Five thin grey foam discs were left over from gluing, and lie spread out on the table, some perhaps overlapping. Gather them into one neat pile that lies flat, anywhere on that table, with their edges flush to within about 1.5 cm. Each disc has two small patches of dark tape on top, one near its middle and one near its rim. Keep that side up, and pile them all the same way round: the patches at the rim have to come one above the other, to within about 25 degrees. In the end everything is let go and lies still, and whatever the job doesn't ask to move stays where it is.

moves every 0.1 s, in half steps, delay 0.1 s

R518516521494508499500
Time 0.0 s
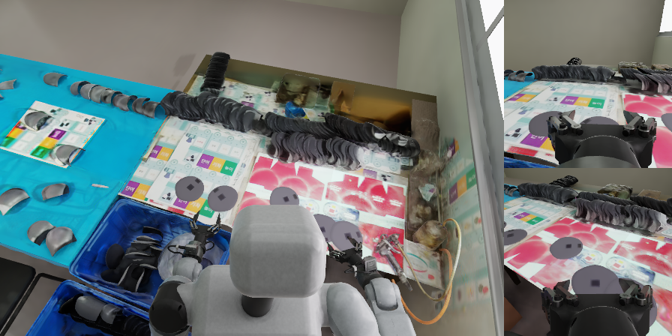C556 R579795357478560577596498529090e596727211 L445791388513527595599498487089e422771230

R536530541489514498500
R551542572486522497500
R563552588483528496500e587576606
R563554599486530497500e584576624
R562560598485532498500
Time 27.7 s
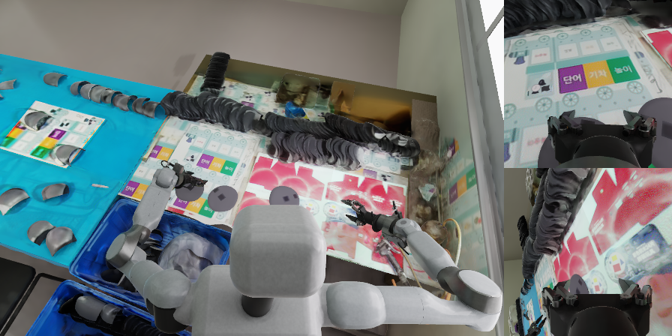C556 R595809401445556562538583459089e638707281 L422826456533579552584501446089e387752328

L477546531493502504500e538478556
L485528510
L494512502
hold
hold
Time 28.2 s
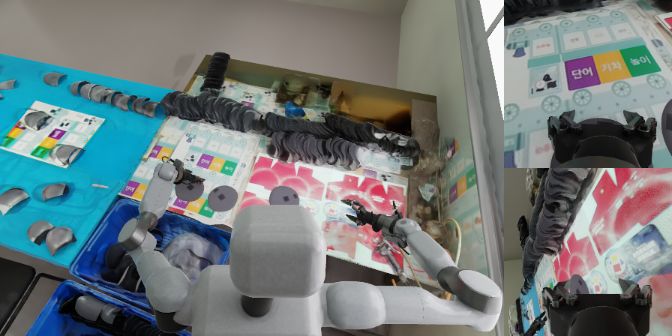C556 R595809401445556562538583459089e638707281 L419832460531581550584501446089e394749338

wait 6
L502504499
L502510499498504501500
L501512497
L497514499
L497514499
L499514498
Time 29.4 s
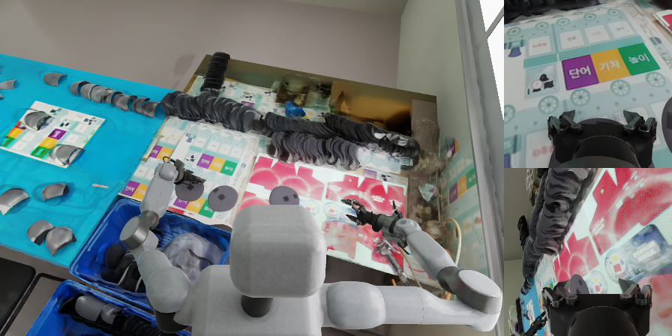C556 R595809401445556562538583459089e638707281 L420834460532581549583500444089e395749340

L498514497
L496518498
L500500500
L500500500500500500500
hold
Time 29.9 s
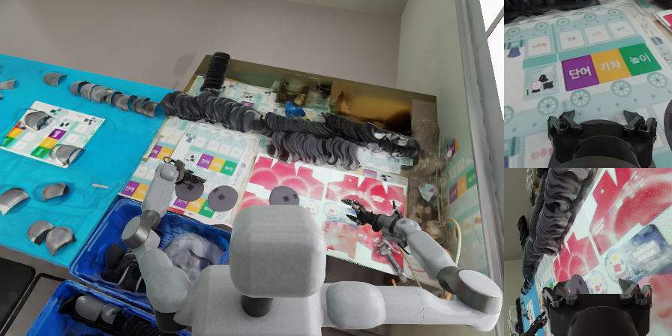C556 R595809401445556562538583459089e638707281 L420835461533581549583501444090e396749340

L496504498
L498504497
L498504497
hold
hold
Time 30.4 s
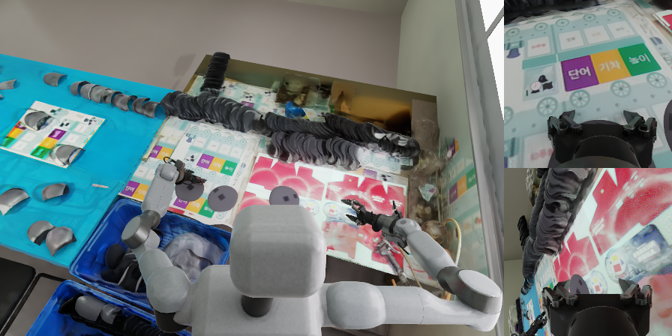C556 R595809401445556562538583459089e638707281 L420835461533581549583501444090e395749339

L488506484
L479508471496498500500
L474508462
L478508462
L474508452
L469510444
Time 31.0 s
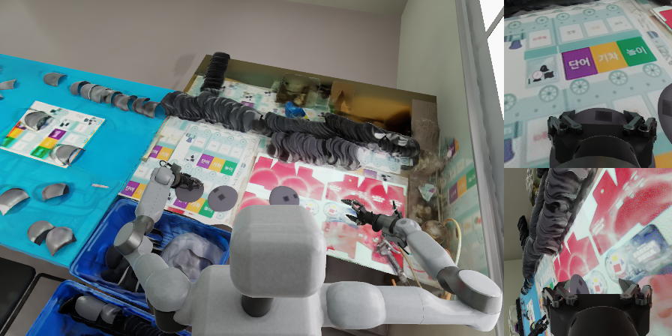C556 R595809401445556562538583459089e638707281 L416835453534581548583499444090e388749332

L466510439
L467508438
L467510438
L467510438
L473510451
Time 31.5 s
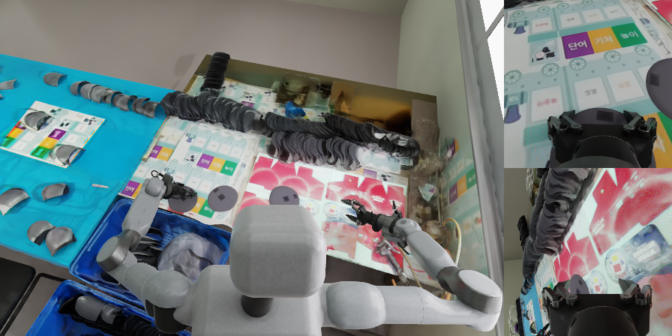C556 R595809401445556562538583459089e638707281 L408835439534581548583499444090e379748320

L478510462e473480472
L491502482e485482491
L496496498
L492456484515520516500
L482418464533542529500
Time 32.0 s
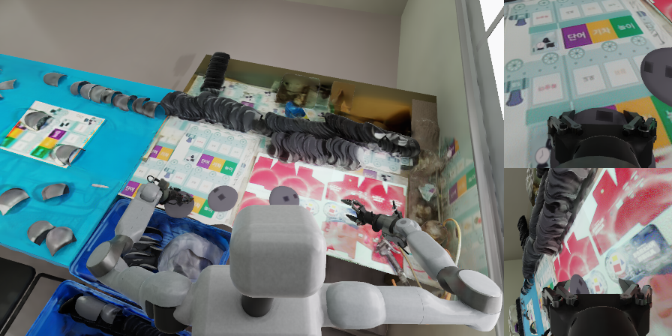C556 R595809401445556562538583459089e638707281 L406832433533581549580504440090e372742312

L472426442543552537460
L481458429545554538460
L482490412545550540460
L473498410549546543464
L476512404550540544476
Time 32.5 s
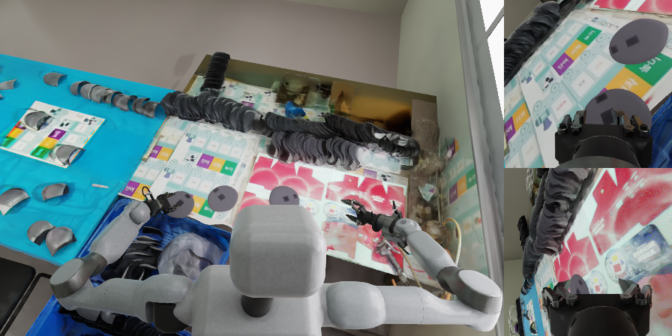C556 R595809401445556562538583459089e638707281 L397820416531568567535557426038e360726294

L473522401551536546487
L479534407547526544500
L476544418543518541500
L488546448531510530500
L493548474521504518500
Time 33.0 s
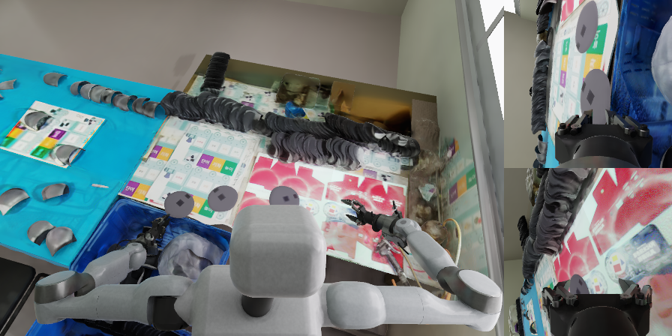C556 R595809401445556562538583459089e638707281 L391829395524549584493587452025e357718286

L497522495513502509500
L496508498
L496492505
L499492506
L499492506
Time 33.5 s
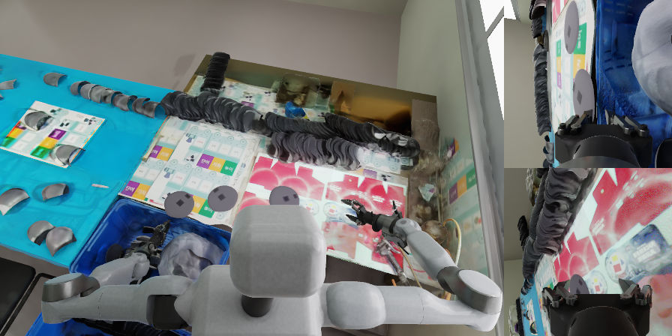C556 R595809401445556562538583459089e638707281 L391832394523546586489589455025e358722286

L500492507
L499494506
L500496504
hold
hold
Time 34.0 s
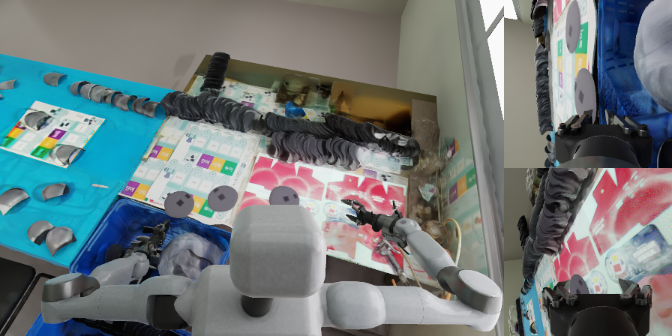C556 R595809401445556562538583459089e638707281 L391831395523545586489589456025e358723286

hold
L510504520
L519508538
L519510540
L509508537
L505506530
L505506523
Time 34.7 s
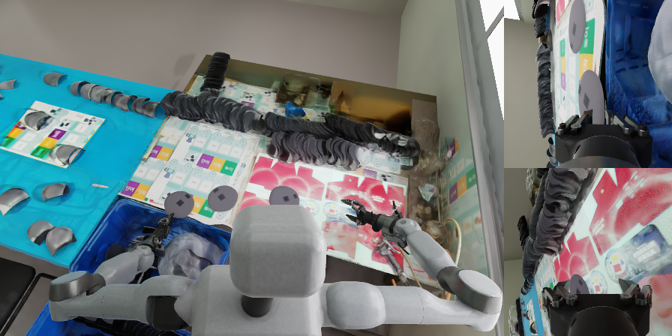C556 R595809401445556562538583459089e638707281 L395832404523544587489590458025e360727288

L503498512497502499492
L503490508497502499492
L501470509496500500487
L505454511492500503491
L507438522490500504485
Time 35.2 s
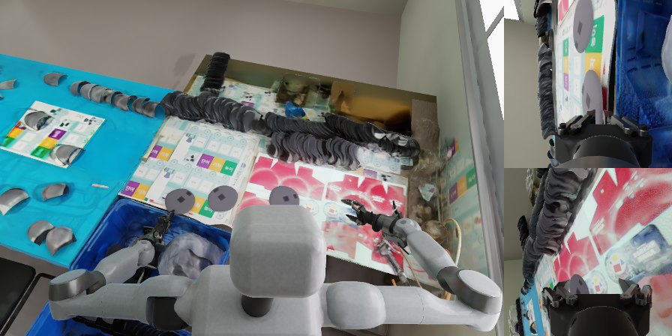C556 R595809401445556562538583459089e638707281 L395826407523546586488589456011e359725289

L510434527488500503490
L513434525491500501500
L510436520496502500500
L560456509496510500500
L612466504496516500500
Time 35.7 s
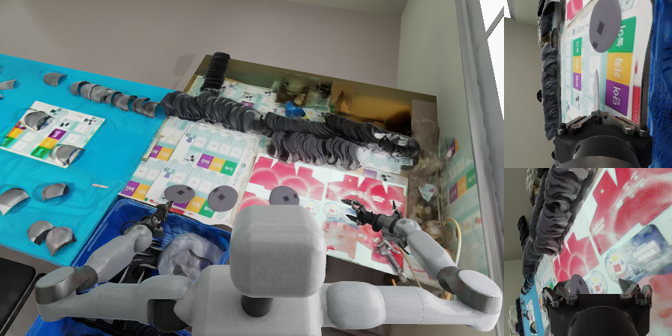C556 R595809401445556562538583459089e638707281 L399811413524551583485586451002e358719288

L649480500496518498499
L649486500497518499499
L646492499496518500499
L646492502496516500499e523574528
L646494502497516499499e529582531
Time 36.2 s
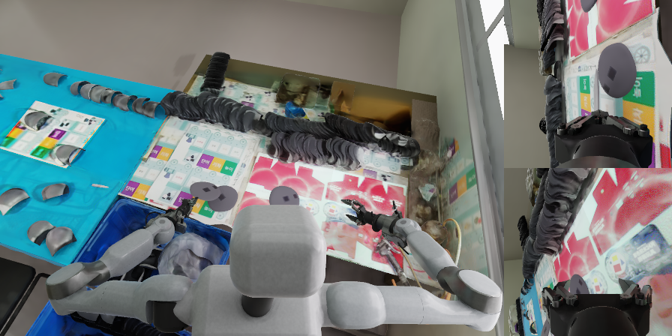C556 R595809401445556562538583459089e638707281 L435807415535553577477585452002e361729295

L644498498496516498499
L641502498496516500499
L642498499497516499499
L644500498497516499499
L639504499497516502499
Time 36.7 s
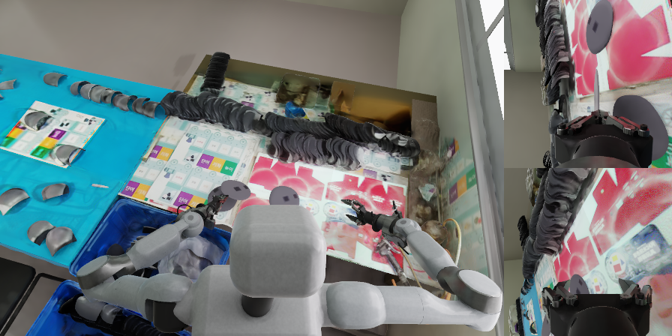C556 R595809401445556562538583459089e638707281 L471805416546553571472585455002e373747307

L638504500497516502499
L636506501497516502499e576560560
L636508501497516502499e585558559
L638510500494516502499
L624512501495516503499
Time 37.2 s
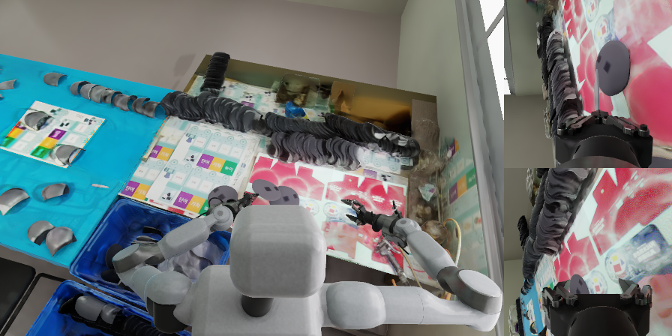C556 R595809401445556562538583459089e638707281 L507805416555555563465584458002e390760321

L613512502498516504499
L578518500498512504499
L556518498497510502499
L522518498496506505499
L506512498
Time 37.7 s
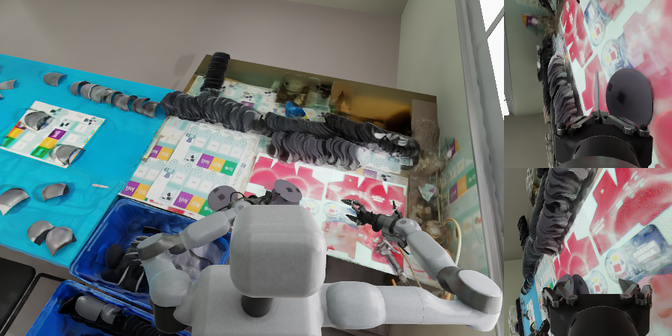C556 R595809401445556562538583459089e638707281 L527806417561555557460583462002e404764331

L498508497
L498508494
L498508494
L498508494
L500504496
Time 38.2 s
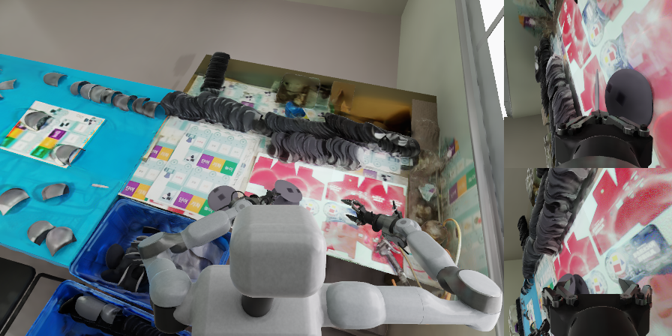C556 R595809401445556562538583459089e638707281 L526807417560556557459583461002e404764332

L501502497
hold
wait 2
L498512497499500498509
L494522494
L490532492
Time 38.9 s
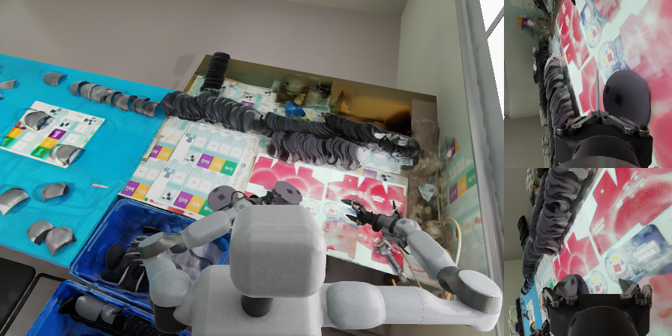C556 R595809401445556562538583459089e638707281 L526809416561557555459582460002e404765331

L487534494
L482550487
L475564483
L477576482
L480574487501498502509
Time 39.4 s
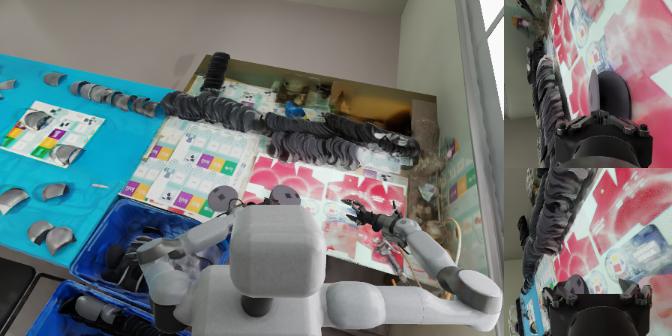C556 R595809401445556562538583459089e638707281 L522821413561557556459582461004e402767327

L488550493501498502515
L494530494500500500514
L497506499501500497510
L492502495
L485496491
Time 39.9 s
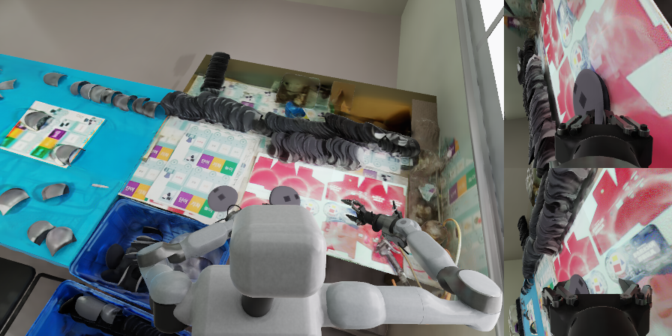C556 R595809401445556562538583459089e638707281 L520829411560557555458582460018e402768324

L482490487
L488490493
L497494499
L499496503
L498496504
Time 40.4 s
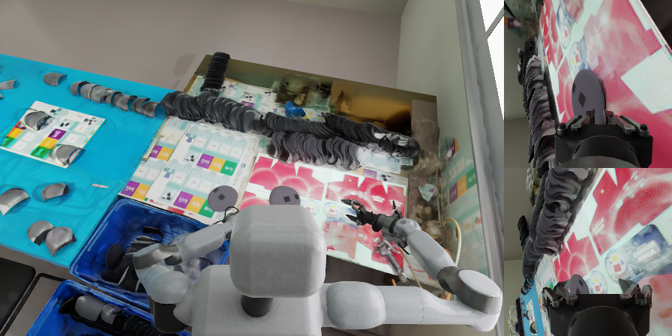C556 R595809401445556562538583459089e638707281 L518828409560557555459582460018e399768322

L498496504
L498498504
hold
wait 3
L481480512484494494500
L462460522466486488500
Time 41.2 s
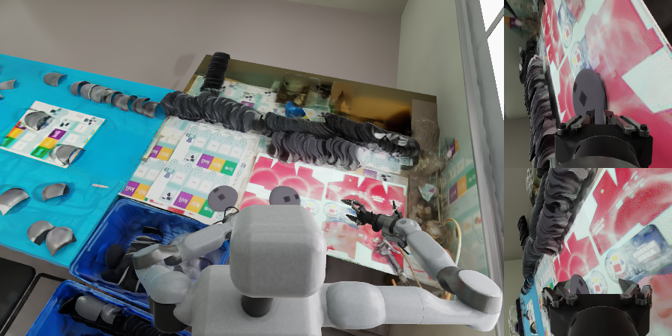C556 R595809401445556562538583459089e638707281 L517827409561558554462581456018e399767323

L426456547450476485540
L408468556437470483540
L389488568435460487540
L390498570435456492540
L398512563436452496531
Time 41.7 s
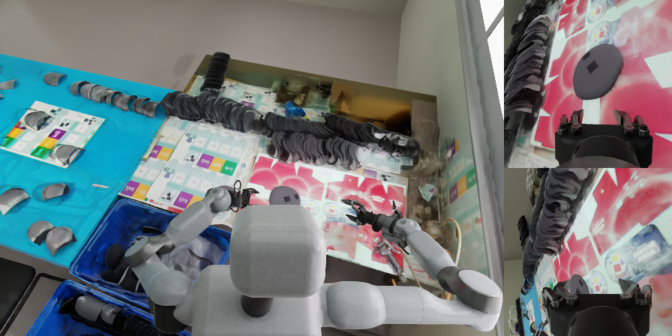C556 R595809401445556562538583459089e638707281 L495822422556575535492547412071e398762328

L402516562437448498518
L415526549443450501506
L424534544451452505500
L452538526465466505500
L474536514476476503500e538504523
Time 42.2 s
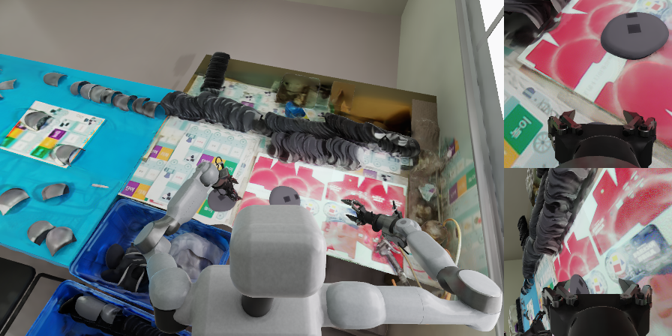C556 R595809401445556562538583459089e638707281 L474829435543588520531506405089e405758339

L491524501487488501500e524508508
L503508498
L506500494
L506498494
L507498496
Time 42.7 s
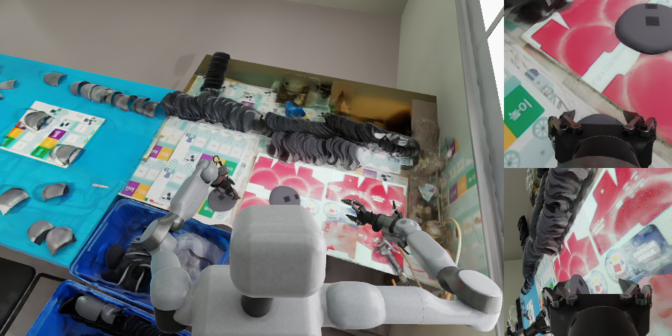C556 R595809401445556562538583459089e638707281 L472832436541589518537501407089e409759341

L507498496
L506500494
L502500496
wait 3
L500510500501502497500
L499520498
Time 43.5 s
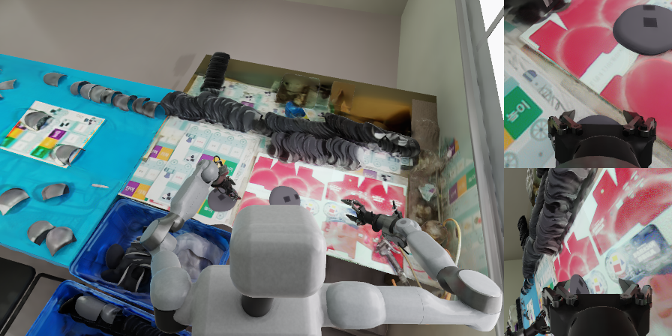C556 R595809401445556562538583459089e638707281 L474832435543589517535501406089e409759341

L487522494
L480516494
L468508494502500499500
L459504491503502501500
L446504482503504501500
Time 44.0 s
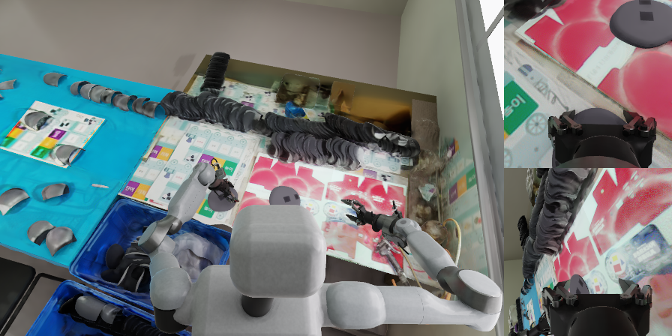C556 R595809401445556562538583459089e638707281 L469835433544588516534500406089e406759338

L439504475500506500500
L436504474498508501500
L434504475499508503500
L434502475501508502500
L436502474500508500500
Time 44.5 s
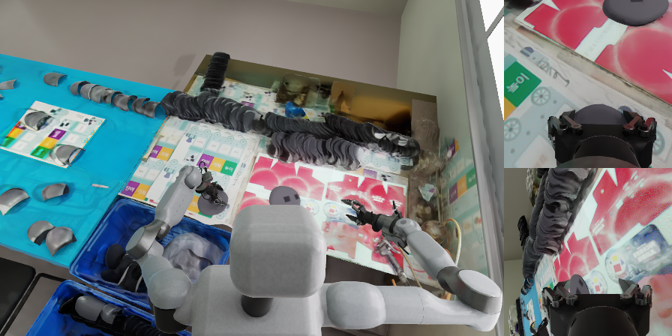C556 R595809401445556562538583459089e638707281 L454835427545588514527501404089e396757333

L436504477498508501500
L434504478498508501500
L432502479500506500500
L430504480501506502500
L432504482499506503500
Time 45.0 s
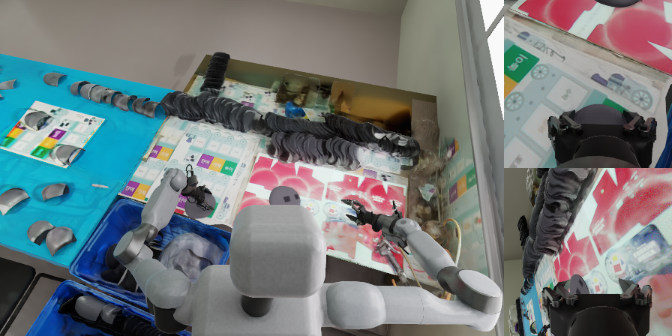C556 R595809401445556562538583459089e638707281 L438835421546588510520501402089e389754328

L433502484498506501500
L442502487498506501500
L451504491
L479496497
L497490499e488482503
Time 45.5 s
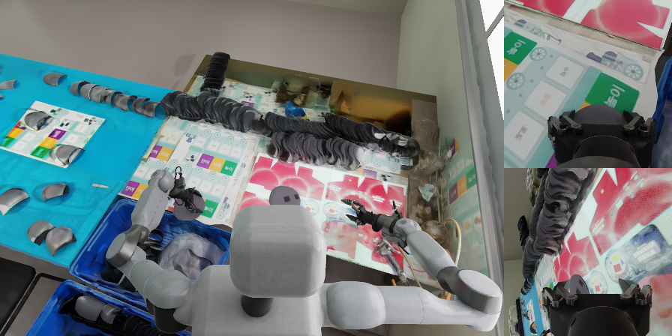C556 R595809401445556562538583459089e638707281 L427835418546588508516500401089e383751324

L498454489517524501500e460466478
L486422483539548501500
L475430468552552500460
L480456454557550499460
L472482435563532502460
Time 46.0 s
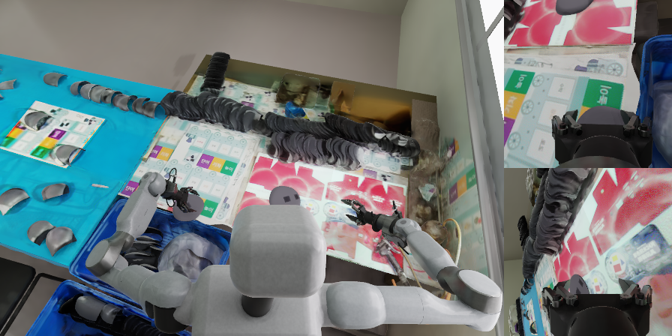C556 R595809401445556562538583459089e638707281 L423822411550584518481531407061e371740311

L472490430570518503464
L474508422559496507476
L496508446535490503487
L497512443535480503500
L482514457548458508500
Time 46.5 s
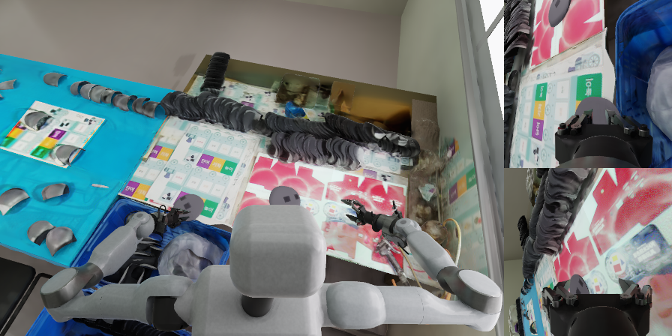C556 R595809401445556562538583459089e638707281 L416820401543568560482571432025e359725287

L480534435543448511500
L499536446534450509500
L497534466529450508500
L501530483521462503500
L503526493514474503500
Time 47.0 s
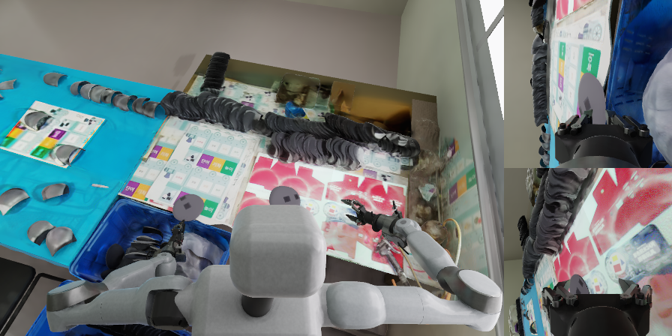C556 R595809401445556562538583459089e638707281 L412829390504548588501588452025e361731281

L492512503509486504500e520548483
Le509520485
L493496504
hold
hold
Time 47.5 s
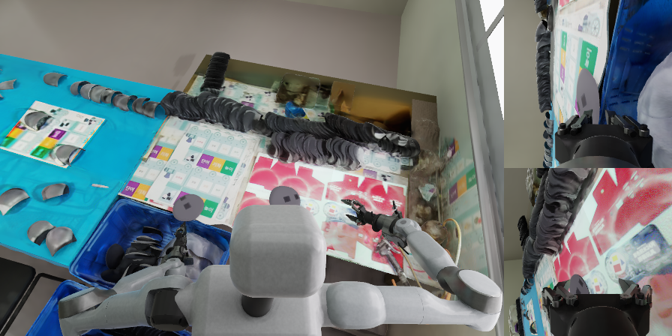C556 R595809401445556562538583459089e638707281 L411831391498544590502590456025e364740279

hold
L502506515
L507512529500498500500
L503512538
L499506539
L495502534
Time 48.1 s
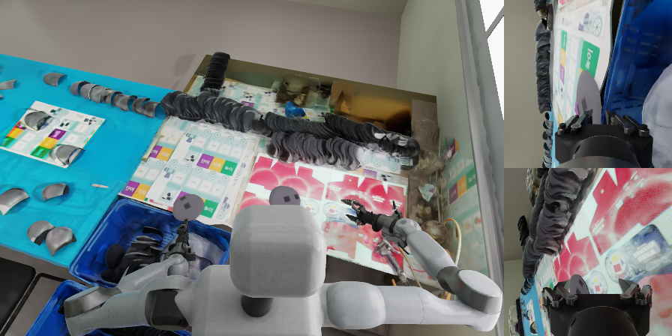C556 R595809401445556562538583459089e638707281 L411832397497544590503590456025e366744280

L498500527e511520498
L499492517500500500492e507512493
L495486510500498500492
L498466511496498500487
L498450515493500500491
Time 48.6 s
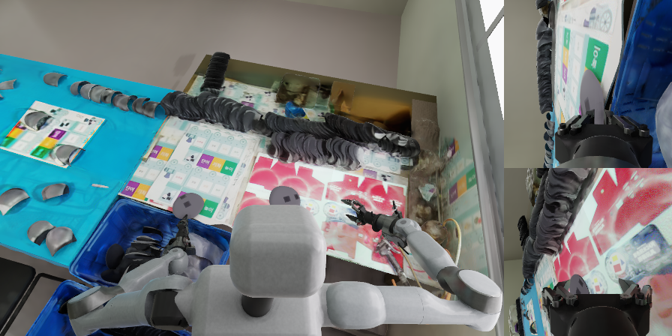C556 R595809401445556562538583459089e638707281 L411830401496546589503589454015e366745281

L502428529493502500485
L502426532490500499490
L503424531494500499500e489474505
L502430525497500499500e493480500
L530454514497526499500
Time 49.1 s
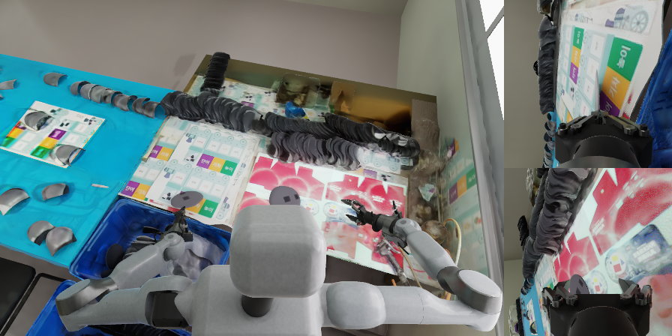C556 R595809401445556562538583459089e638707281 L411814408497552586503586448002e362736284

L561464513498552501500
L575478514498560504499
L585486514498560504499
L596490517498560501499
L601490521498560501499
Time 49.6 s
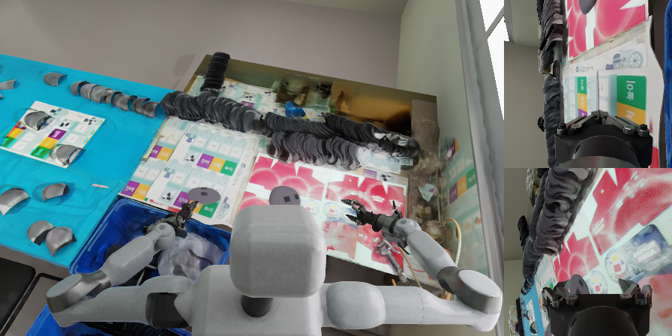C556 R595809401445556562538583459089e638707281 L434808410541553574476585453002e362733288

L611492522499560503499
L616490526499558503499
L622492527499556503499
L622492531501554502499e565572594
L624494530499550503499e572560606
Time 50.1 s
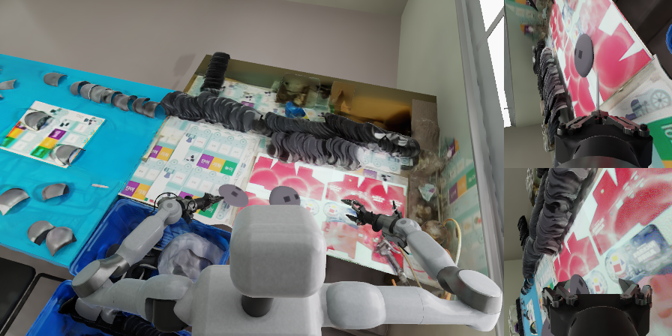C556 R595809401445556562538583459089e638707281 L466806414573554542453584472002e372746305

L624496530499548503499
L624496530501544502499
L623500529499542503499
L623504526499538503499e555378669
L621502530500538504499e584342679
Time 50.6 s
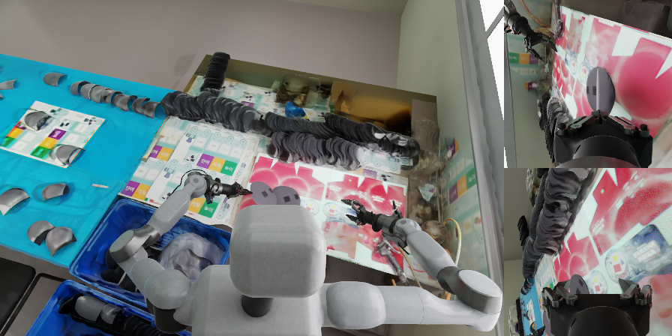C556 R595809401445556562538583459089e638707281 L499804418584554510447584492002e392745335

L613510528502534506499e616352659
L601512533503530508499e647360637
L563516531504522510499
L532518524505514508499
L504514517503506505499
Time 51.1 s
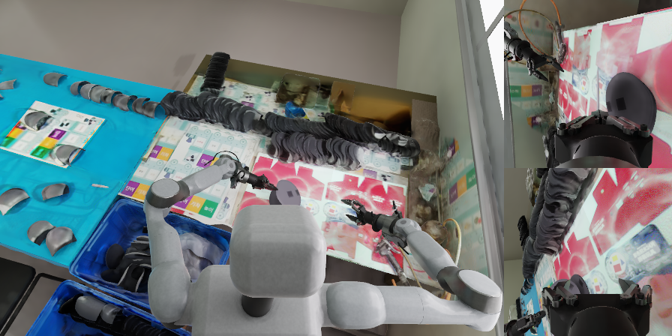C556 R595809401445556562538583459089e638707281 L523806422582556491444583506002e416719364

L500504507e523482509
L494498506
L499496503
L503494501
L501494502
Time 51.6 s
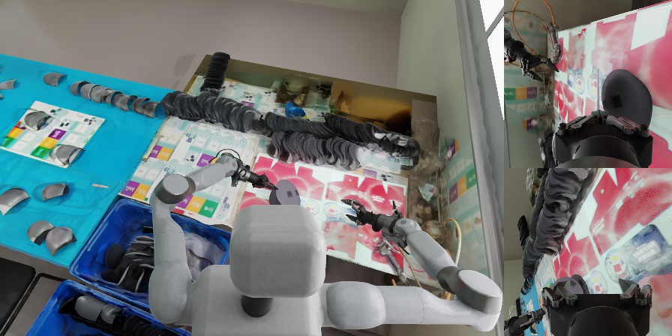C556 R595809401445556562538583459089e638707281 L523807423582557490443582506002e422716366

L501496502
hold
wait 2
L498510501500500500509
L498522501
L493534500
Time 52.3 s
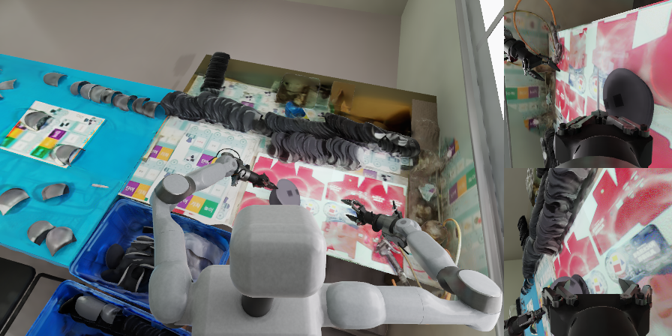C556 R595809401445556562538583459089e638707281 L523808424582556490444583506002e423717366

L487538499
L476552503
L469568503
L469578501
L476576499499498503509
